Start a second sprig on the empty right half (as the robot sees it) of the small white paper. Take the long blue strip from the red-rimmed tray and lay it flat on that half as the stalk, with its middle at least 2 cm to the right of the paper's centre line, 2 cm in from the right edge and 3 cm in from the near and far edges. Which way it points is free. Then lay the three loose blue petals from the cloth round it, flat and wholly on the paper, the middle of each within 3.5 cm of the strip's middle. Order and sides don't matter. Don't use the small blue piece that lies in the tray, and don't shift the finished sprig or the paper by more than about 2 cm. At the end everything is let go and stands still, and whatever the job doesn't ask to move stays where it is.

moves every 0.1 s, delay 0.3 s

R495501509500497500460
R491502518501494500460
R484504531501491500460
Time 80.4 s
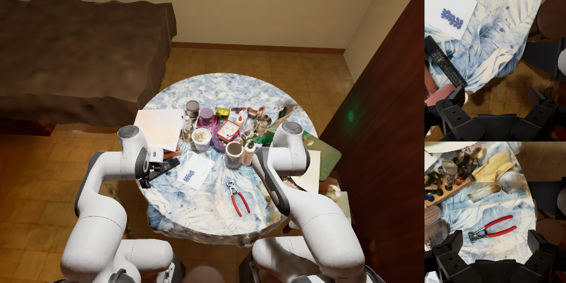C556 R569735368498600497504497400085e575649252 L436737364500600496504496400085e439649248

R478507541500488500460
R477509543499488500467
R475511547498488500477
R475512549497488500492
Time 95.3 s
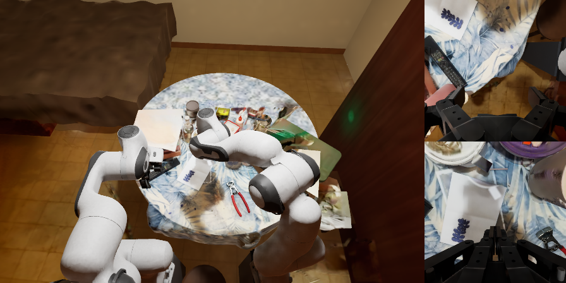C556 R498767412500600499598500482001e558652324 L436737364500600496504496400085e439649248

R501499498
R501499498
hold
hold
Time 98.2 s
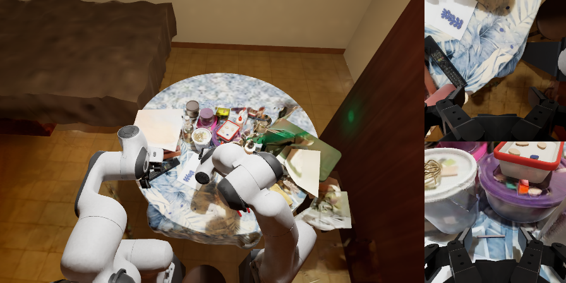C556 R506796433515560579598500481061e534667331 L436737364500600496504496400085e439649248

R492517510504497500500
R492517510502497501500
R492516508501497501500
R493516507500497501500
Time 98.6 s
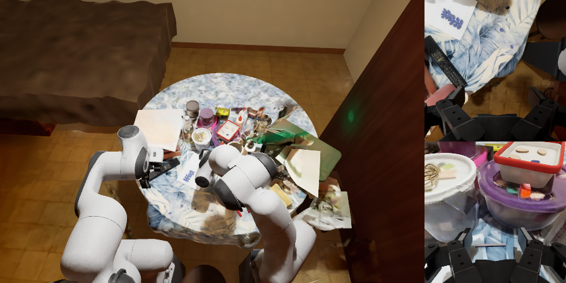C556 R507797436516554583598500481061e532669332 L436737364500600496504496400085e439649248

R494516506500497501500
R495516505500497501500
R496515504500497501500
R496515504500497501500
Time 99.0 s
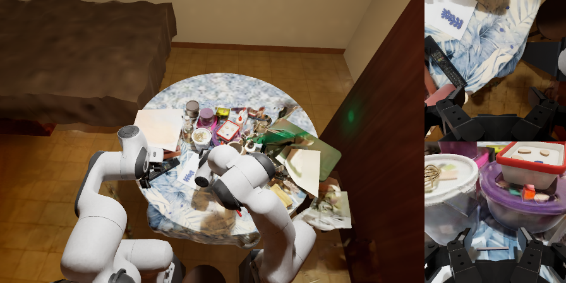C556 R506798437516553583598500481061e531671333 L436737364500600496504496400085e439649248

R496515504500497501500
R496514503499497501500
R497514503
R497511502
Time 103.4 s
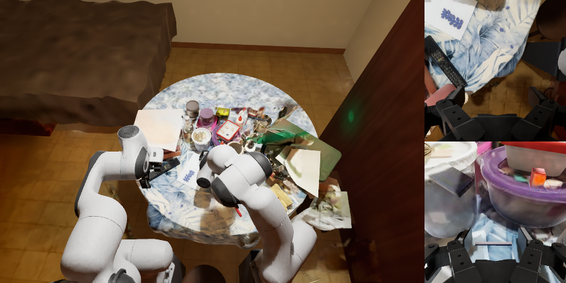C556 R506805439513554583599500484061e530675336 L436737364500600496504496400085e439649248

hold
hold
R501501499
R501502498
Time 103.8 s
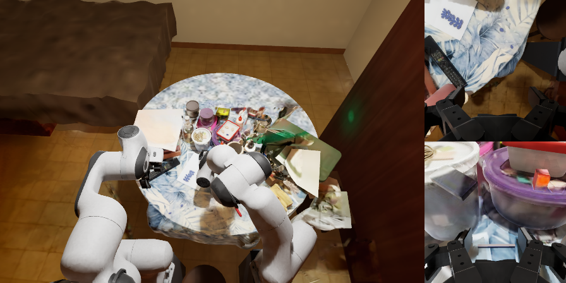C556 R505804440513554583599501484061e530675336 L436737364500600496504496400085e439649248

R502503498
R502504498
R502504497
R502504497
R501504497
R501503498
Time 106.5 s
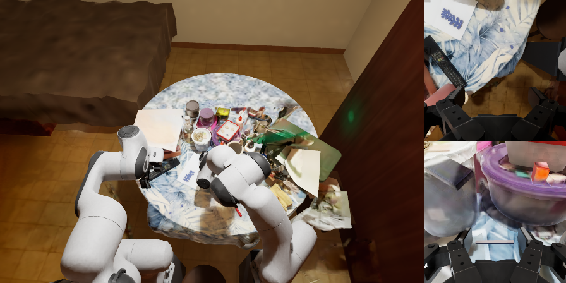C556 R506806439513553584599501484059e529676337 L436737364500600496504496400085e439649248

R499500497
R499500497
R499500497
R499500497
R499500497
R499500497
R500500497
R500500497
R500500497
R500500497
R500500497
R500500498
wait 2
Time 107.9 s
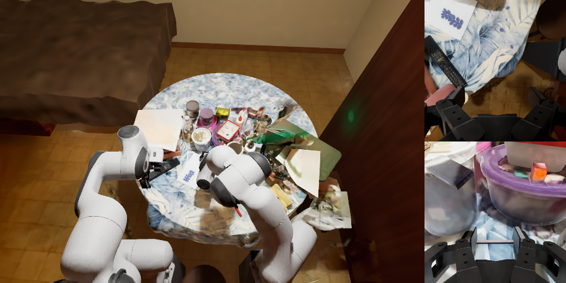C556 R506806438513553584599501484048e529676336 L436737364500600496504496400085e439649248

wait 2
R500497499
R500493499
R499488497
R499482495
R496475493496500501500
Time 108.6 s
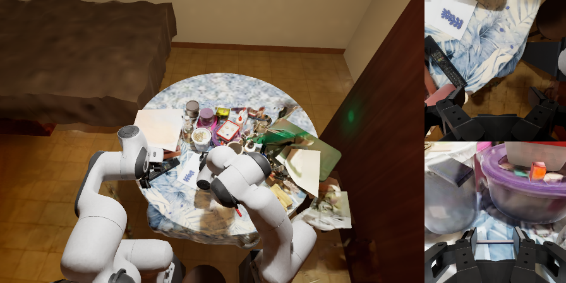C556 R506806437513553584599501484048e529675336 L436737364500600496504496400085e439649248

R494470491492500501500
R491470486486500501500
R491471484482499501500
R490476482478499501500
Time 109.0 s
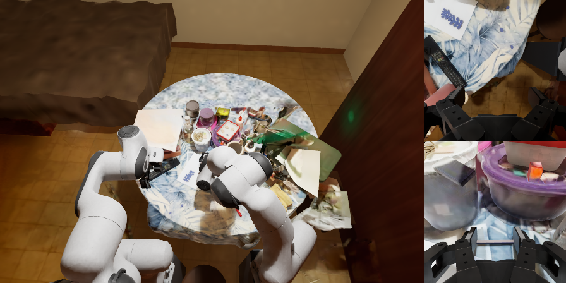C556 R504803434512556582599502484048e531672334 L436737364500600496504496400085e439649248

R491481482476498502500
R491486481475498502500
R490489481475497503500
R489491480475497503500
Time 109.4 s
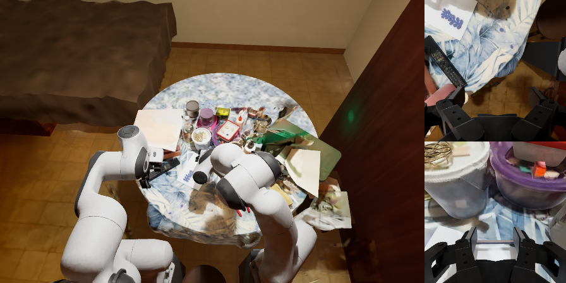C556 R500798427510573568599501483048e536666331 L436737364500600496504496400085e439649248

R488491480475496504500
R489491482475496504500
R492491484475496503500
R495494488475496503500
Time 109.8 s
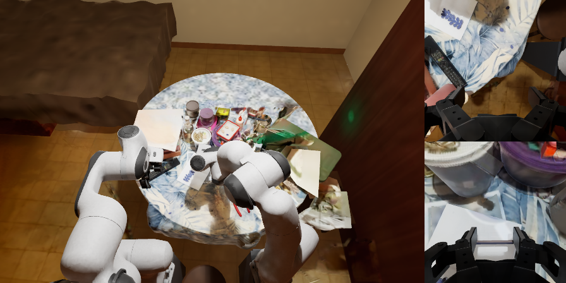C556 R495797419507589546599501483048e542663332 L436737364500600496504496400085e439649248

R495496491474496503500
R495500497475497503500
R494503503476497503500
R492505509483497504500
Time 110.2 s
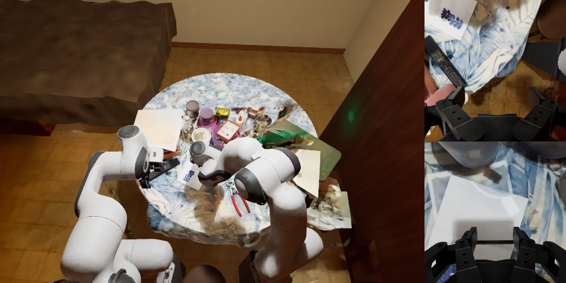C556 R492797411503598520599500485048e550662335 L435737364500600496504496400085e439649248

R491509512484497504500
R491512513484498504500
R492510512486498504500
R492508514488498505500
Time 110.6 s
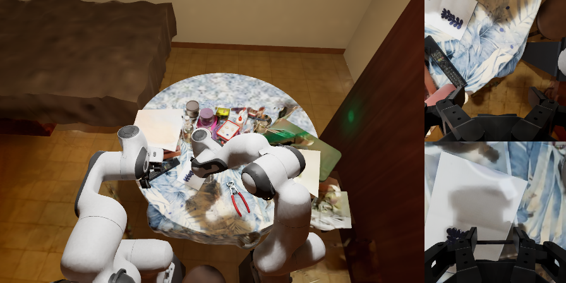C556 R493797409502600501599498486048e554663339 L435737364500600496504496400085e439649248

R492507515490498505500
R493505514493498504500
R494503514495498504500
R494501513496498504500
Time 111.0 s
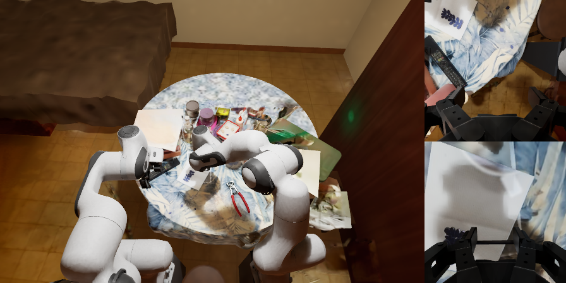C556 R492800408501599489599498486048e555667343 L435737364500600496504496400085e439649248

R494499511497498504500
R495497511497498504500
R495497512498498504500
R496497512498498503500
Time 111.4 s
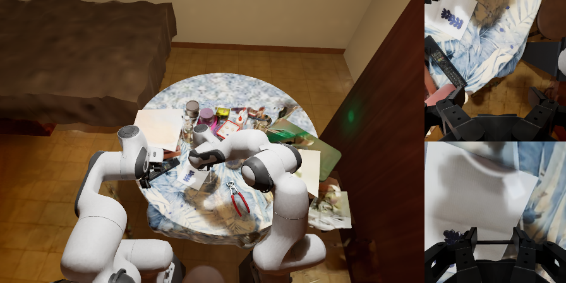C556 R492801409501599487599498486048e555669345 L435737364500600496504496400085e439649248

R497498512498499503500
R498500508
R498501504
R498502500
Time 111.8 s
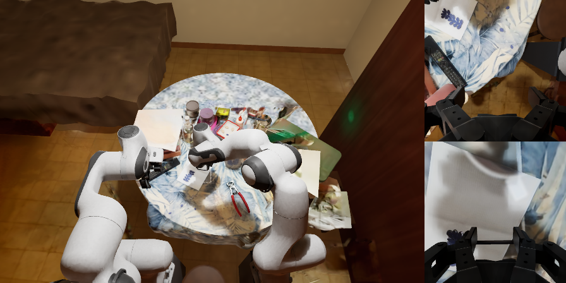C556 R491800411499599485599499487048e556670346 L435737364500600496504496400085e439649248

R499501498
R499499497
R500498498
R501498499
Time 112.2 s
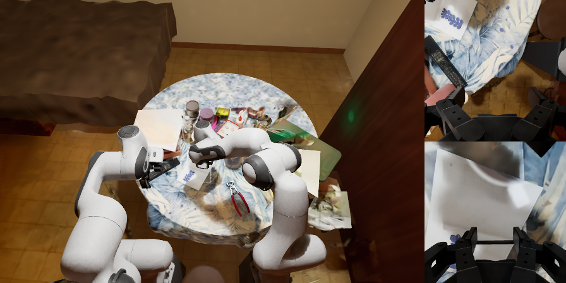C556 R491801412497599484599501488048e556672348 L435737364500600496504496400085e439649248

R502498499
R502498500
R502498500
R502498500
R502498500
R503501498
R504504496
R504507495
R505510494
R504511495 L498498500
R503511496 L495496500
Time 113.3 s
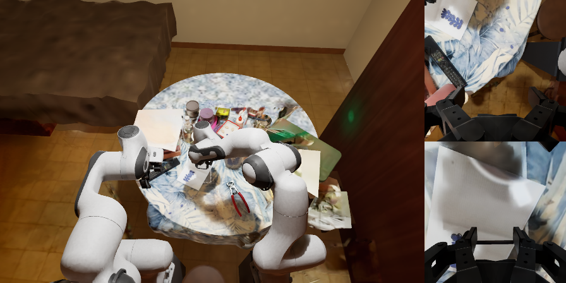C556 R490801412497599484599501488048e556672348 L435737364500600496504496400085e439649248

R501510498 L489491500
R500509500 L483486499
R499509501 L475478499
R499509501 L469472499
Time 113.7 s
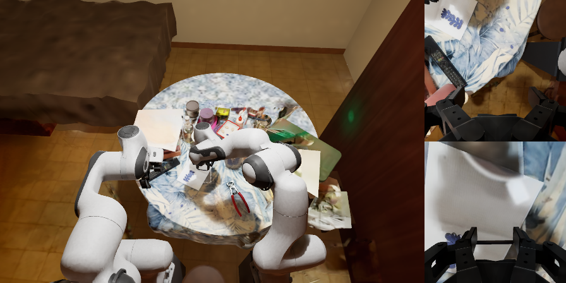C556 R492803410498598483599500488048e556672348 L435737364500600496504496400085e439649248

R498509501 L466468499
R498508501 L465466498
R498508501503500501512 L468469498
R498508501503500501512 L471472498
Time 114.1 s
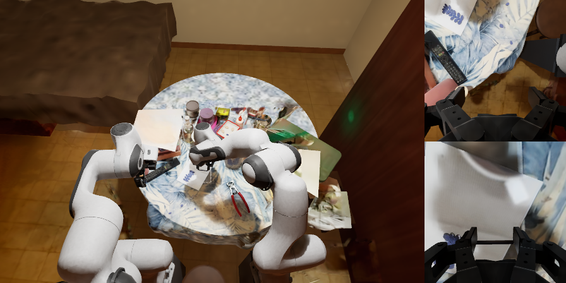C556 R492803410498598483599500488048e556672348 L429732364501600496505496400085e439649248

R498508501502500501510 L478479498
R500507501 L483483498
R500505501 L488489498
R500503502 L492492498
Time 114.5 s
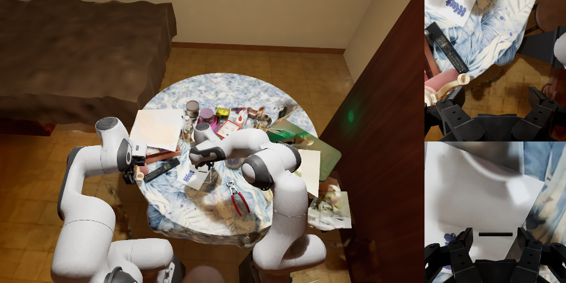C556 R491804410498599484599501488059e556672348 L421725364501600496505496400085e439649248

R500494502502500499500 L493494499
R500486501504500499500 L494495499
R494476492505504498500 L494495499
R490467482506508497500 L494495499
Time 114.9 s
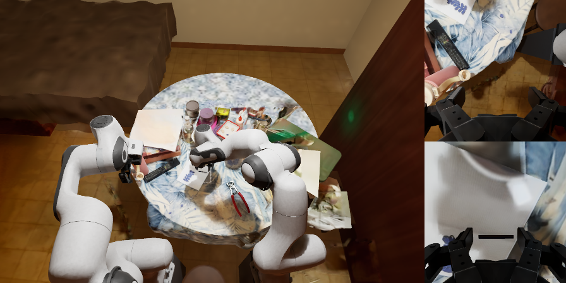C556 R491805410497599484599501488059e555672348 L420724363501600496505496400085e439649248

R485468469506512496500 L495495499
R482472459505515495500 L496496499
R486479461504514496500 L498498500
R487487460504515496500
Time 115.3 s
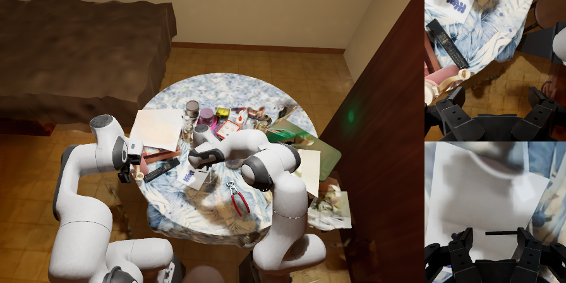C556 R487801408497599488598501482059e554669345 L419723363500600496504496400085e439649248

R487492461504516497500
R491495468504515497500
R489495465504515497464
R487494464504516497464
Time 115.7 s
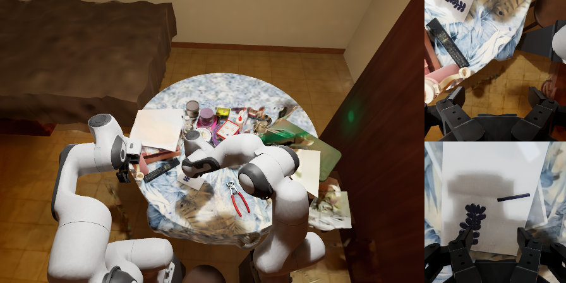C556 R480797397498600492595499467059e550664338 L418722363500600496503496400085e439649248

R489494469504514497467
R487493467505515497483
R486494465505516497500
R489494470505514498500
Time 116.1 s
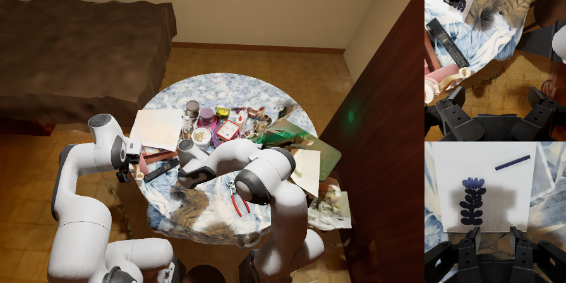C556 R473798386499600495588499453024e546662333 L418722363500600496503496400085e439649248

R488494467504515498500
R487494466503516498500
R490494471502514499500
R487494469502515499500
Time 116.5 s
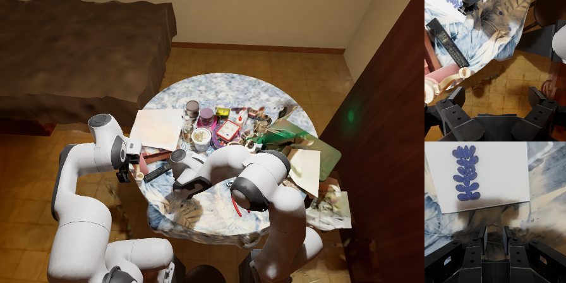C556 R467798376500600498580499441023e542660328 L418722363500600496503496400085e439649248

R486494467501516499500
R488495471501515499500
R486495467501515499500
R485496466501516499500
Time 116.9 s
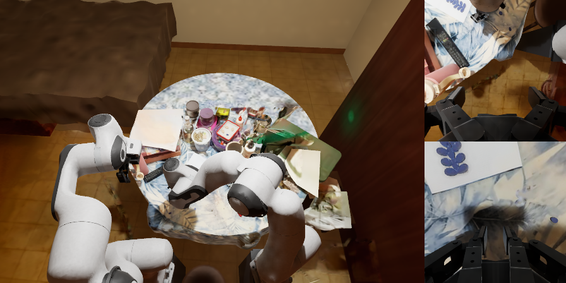C556 R461798366500600499570499429023e539660325 L418722363500600496503496400085e439649248

R487496470501515499500
R488498472501515499500
R490500477501514500500
R492502481500513500500
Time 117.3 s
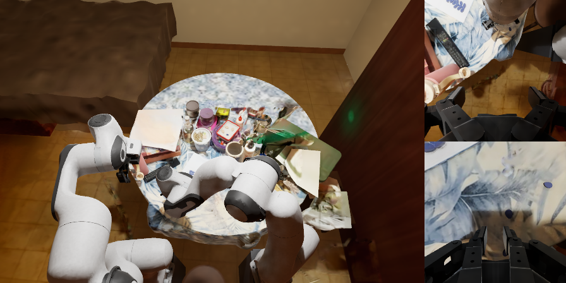C556 R455799356501600499559499419023e536660321 L418722363500600496503496400085e439649248

R494503484500511500500
R497502489500508499500
R498505493500508499500
R498507495499508500500
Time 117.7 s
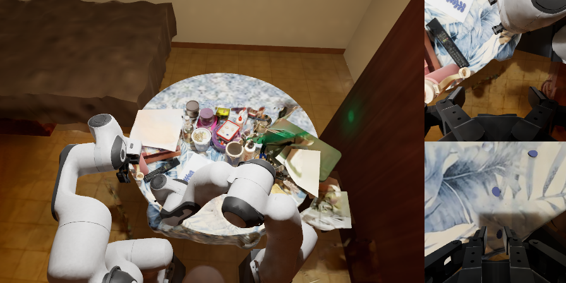C556 R451799349500600500549500413023e533660319 L418722363500600496503496400085e439649248

R498509496499508500500
R498511496499508500500
R499509496499506500500
R499509497499504500500
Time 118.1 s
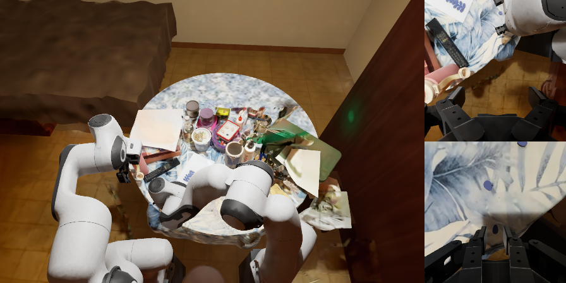C556 R450800347501600500543500410023e532660318 L418722363500600496503496400085e439649248

R499508498
R499506499
R499504500
R499503500
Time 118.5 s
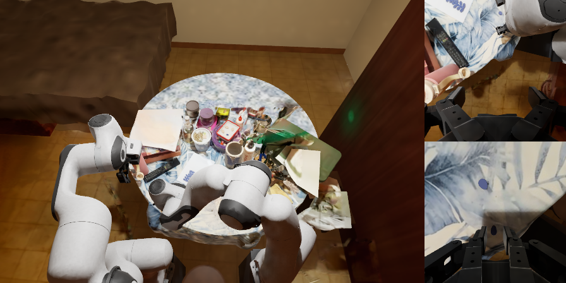C556 R450803346500600500540500408023e531661318 L418722363500600496503496400085e439649248

hold
hold
hold
hold
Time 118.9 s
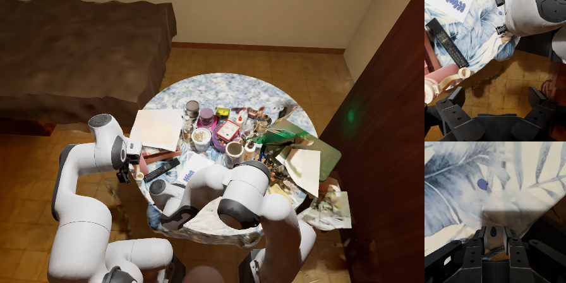C556 R450803346500600500540500408023e530662319 L418722363500600496503496400085e439649248

hold
hold
hold
R498499500
R498499500
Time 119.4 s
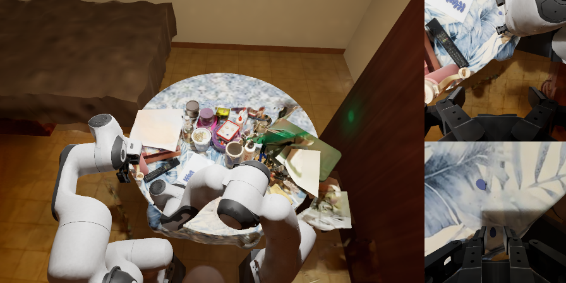C556 R450804346501600500539499408023e530662319 L418722363500600496503496400085e439649248

hold
hold
hold
hold
hold
